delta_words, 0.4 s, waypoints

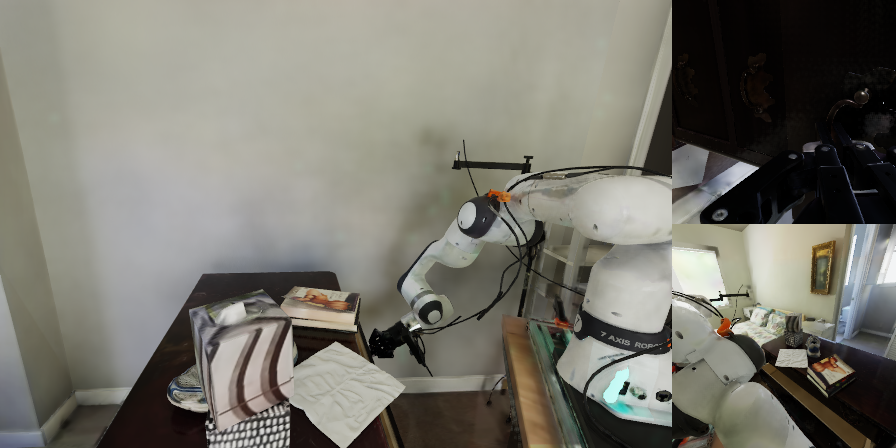R 136 763 994, -83 55 -13, -54 -84 -6, 7. Camera 513, 1 27 96, 100 -4 0

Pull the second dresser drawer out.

R right 84 down 2 away 7 tipaway 1 cw 2 close 7
